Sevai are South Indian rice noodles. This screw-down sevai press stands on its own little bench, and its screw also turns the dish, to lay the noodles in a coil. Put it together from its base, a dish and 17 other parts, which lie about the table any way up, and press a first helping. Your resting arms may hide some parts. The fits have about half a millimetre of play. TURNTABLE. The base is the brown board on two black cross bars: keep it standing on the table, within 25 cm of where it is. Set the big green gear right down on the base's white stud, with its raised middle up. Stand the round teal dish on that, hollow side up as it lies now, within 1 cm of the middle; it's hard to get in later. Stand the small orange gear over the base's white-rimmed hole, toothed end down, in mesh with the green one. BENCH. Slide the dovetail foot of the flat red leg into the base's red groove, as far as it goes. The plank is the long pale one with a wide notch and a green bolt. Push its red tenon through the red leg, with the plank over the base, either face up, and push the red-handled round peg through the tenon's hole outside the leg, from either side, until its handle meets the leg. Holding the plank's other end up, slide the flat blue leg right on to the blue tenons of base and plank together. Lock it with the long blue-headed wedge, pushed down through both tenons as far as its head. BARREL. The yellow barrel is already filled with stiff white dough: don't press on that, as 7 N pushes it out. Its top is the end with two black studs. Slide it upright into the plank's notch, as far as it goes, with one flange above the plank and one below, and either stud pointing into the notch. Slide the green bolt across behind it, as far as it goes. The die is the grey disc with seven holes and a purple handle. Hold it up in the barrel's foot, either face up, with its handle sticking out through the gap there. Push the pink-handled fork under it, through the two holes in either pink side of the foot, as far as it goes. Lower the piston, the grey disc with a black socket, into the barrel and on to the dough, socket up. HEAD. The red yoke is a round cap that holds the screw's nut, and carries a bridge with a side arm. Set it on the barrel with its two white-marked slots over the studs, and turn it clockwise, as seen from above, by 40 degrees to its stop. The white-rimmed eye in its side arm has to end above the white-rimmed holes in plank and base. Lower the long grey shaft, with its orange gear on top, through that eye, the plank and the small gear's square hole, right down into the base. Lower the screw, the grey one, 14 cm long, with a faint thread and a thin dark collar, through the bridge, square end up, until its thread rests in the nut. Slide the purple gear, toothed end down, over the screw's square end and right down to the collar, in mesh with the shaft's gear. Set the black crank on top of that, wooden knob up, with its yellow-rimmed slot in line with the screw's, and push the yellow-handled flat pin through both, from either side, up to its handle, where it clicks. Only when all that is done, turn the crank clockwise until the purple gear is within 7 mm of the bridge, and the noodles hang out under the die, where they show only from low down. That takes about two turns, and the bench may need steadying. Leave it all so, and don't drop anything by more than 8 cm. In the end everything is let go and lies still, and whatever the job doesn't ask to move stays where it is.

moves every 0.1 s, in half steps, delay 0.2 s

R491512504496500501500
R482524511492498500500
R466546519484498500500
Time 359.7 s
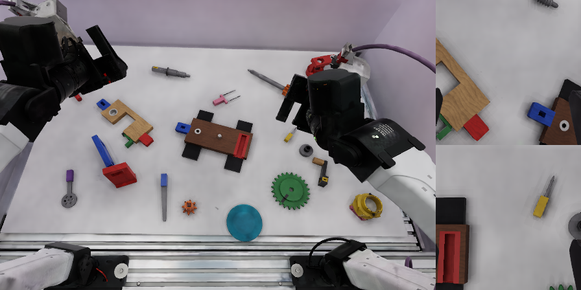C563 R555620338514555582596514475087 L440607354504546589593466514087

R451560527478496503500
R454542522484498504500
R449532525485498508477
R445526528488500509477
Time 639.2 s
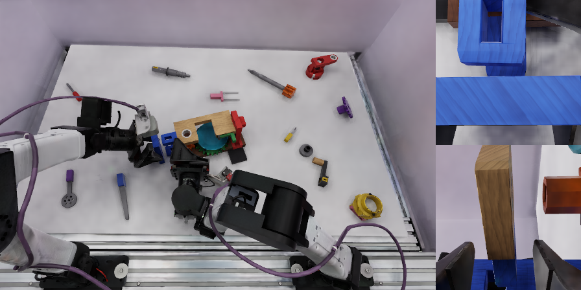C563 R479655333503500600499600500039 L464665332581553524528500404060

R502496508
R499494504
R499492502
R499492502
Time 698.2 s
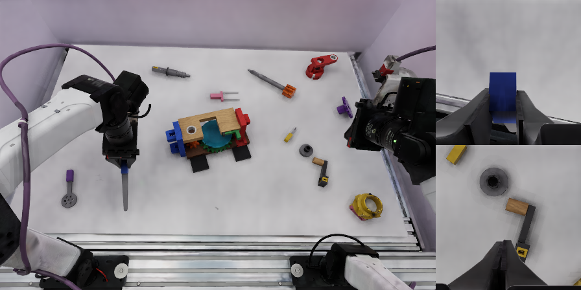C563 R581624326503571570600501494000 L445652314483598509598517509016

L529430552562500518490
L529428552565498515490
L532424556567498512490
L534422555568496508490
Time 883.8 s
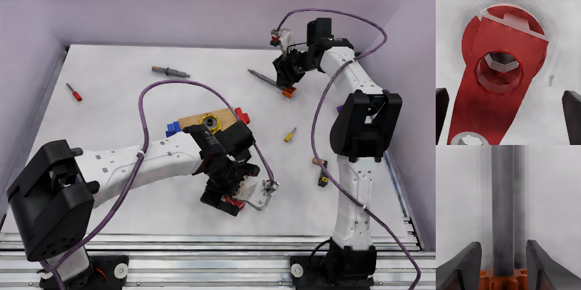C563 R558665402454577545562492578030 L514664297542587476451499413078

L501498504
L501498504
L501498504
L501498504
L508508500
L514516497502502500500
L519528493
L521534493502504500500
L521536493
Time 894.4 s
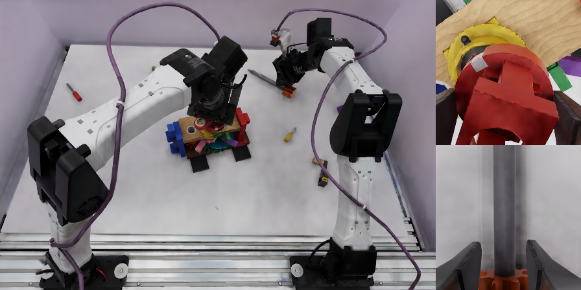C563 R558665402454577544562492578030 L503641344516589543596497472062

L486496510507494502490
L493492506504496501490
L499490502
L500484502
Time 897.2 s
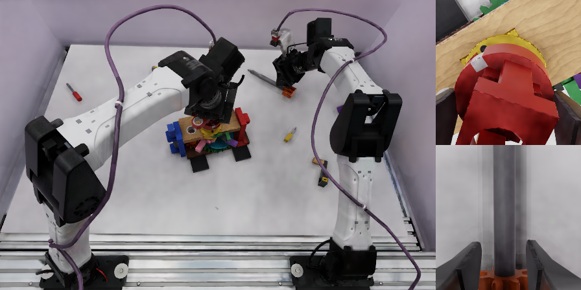C563 R558665402454577544562492578030 L500642346512587547597499476062

L497528497
L497528497
L499522496
L499514496
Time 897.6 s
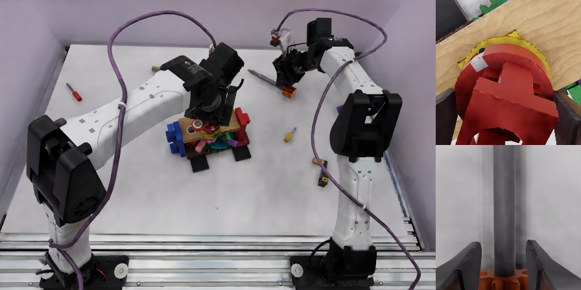C563 R558665402454577544562492578030 L500645346511588546597500476062

L497514497
L497514497
L499512496
L499508496
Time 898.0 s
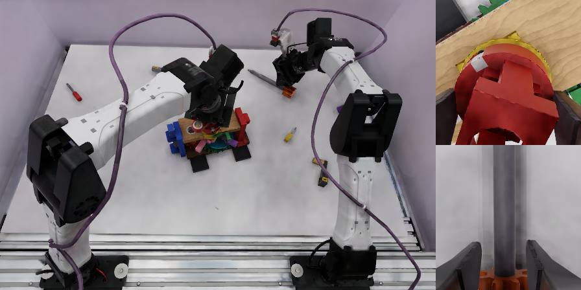C563 R558665402454577544562492578030 L500646346511588546597500476062

L497506497
L497506497
L498506499
L498506499
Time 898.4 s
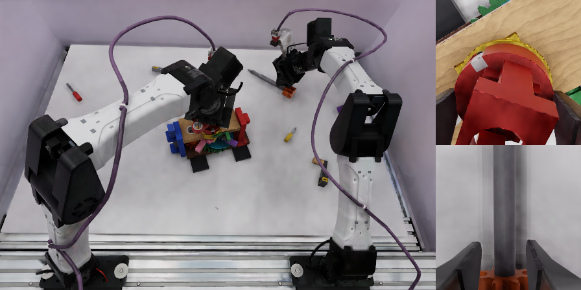C563 R558665402454577544562492578030 L500646346512588547597499477062

L496506499
L496504499
L496504499
L498504499
L498504499
L498504499
L500502498499508502490
L501500498499514502490
L503500497499524502490
L505500497499536502490
L507500496499544502490
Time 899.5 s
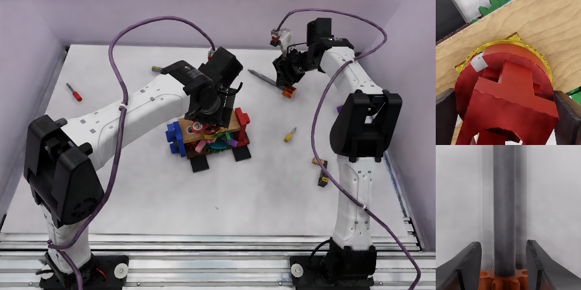C563 R558665402454577544562492578030 L500646346512587547597500476062

L507500494498548500490
L507500494500550500490
L507500494500552498490
L507500494500552498490
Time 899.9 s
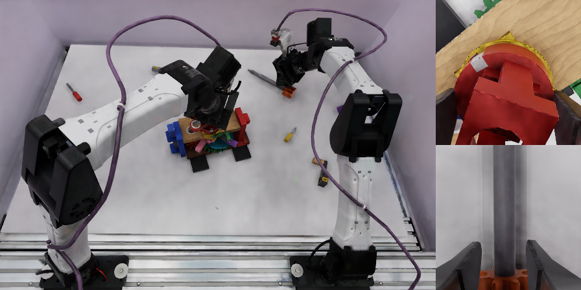C563 R558665402454577544562492578030 L500646346517588545593501462062

L507500494498554499490
L507500494498554499490
L509500494500554498490
L506500492500550500490
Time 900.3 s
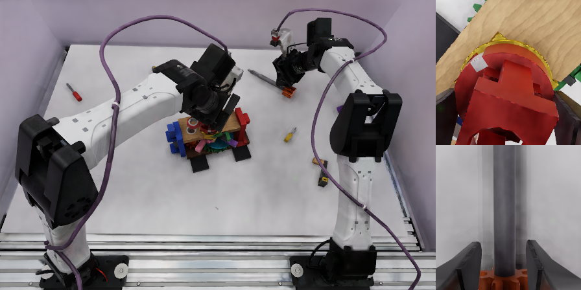C563 R558665402454577544562492578030 L500646345526588540583501445062

L507500494500546500490
L505500495500540500490
L505500495500536498490
L505500495500532498490
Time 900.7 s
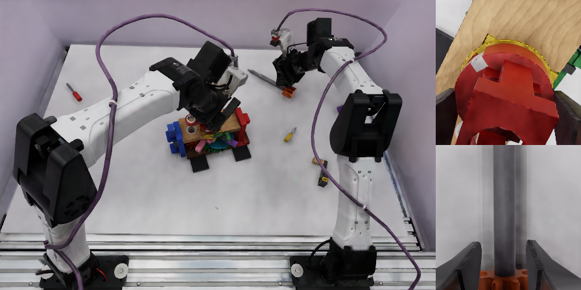C563 R558665402454577544562492578030 L501646345532588535572501431062

L505500495498530499490
L505500495498530499490
L505500495498530499490
L505500495498524499490
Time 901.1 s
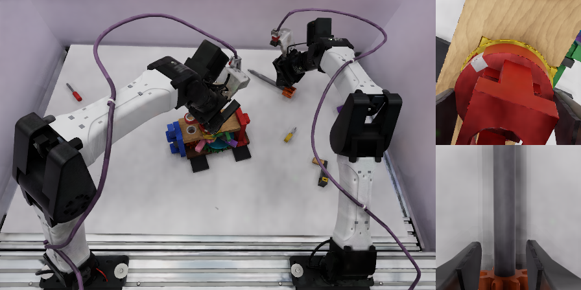C563 R558665402454577544562492578030 L501646345536588532564502423062

L505500495498518499490
L505500495498514499490
L505500495498512499490
L503500497496512499490
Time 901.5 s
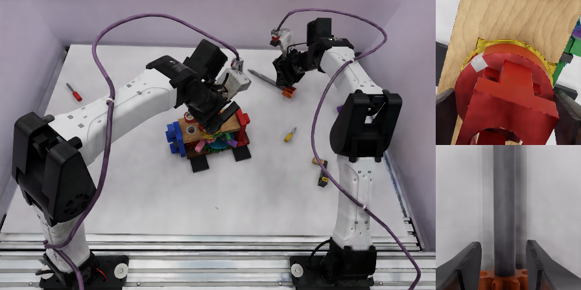C563 R558665402454577544562492578030 L501646345538588530559502419062

L503500497496510499490
L505500497498508499490
L507500496498506499490
L507500496500506498490
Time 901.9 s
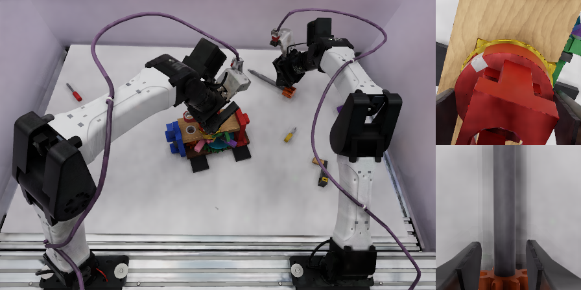C563 R558665402454577544562492578030 L501646345538588528557501418062

L505502497500506498490
L505500497500506498490
L505500497
L505500497
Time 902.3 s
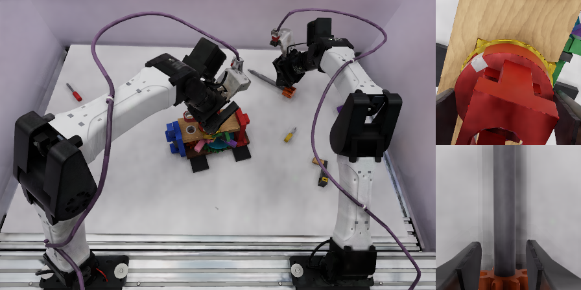C563 R558665402454577544562492578030 L501646345539588528557501418062

L503500497
hold
hold
hold
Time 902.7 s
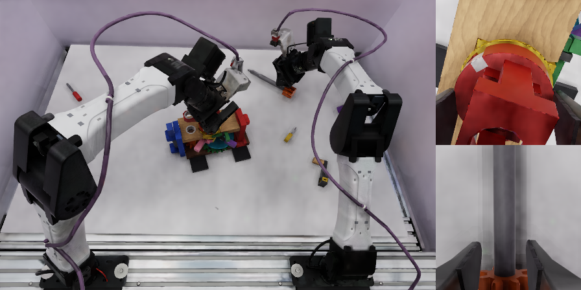C563 R558665402454577544562492578030 L500646345539588527556500417062

R495482505506500507500
R493466512510500514500
R493460514513500519500
R495456514516500523500
R499460511516500523500
R499458511518500522500
